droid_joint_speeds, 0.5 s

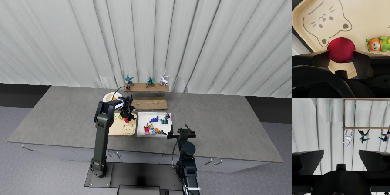R joints 1 4 3 -3 -1 0, 244 -236 276, 100 3 -6, -3 100 -1, 84. L joints -16 131 92 -52 0 21, 396 141 68, -6 0 -100, 57 82 -3, 38. Camera -107 -34 987, 63 2 -77, 2 -100 0

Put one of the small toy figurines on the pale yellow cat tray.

[0.00, 0.00, 0.00, 0.00, 0.00, 0.00, 0.00, 0.27, -0.05, -0.19, 0.08, 0.03, -0.21, 1.00]
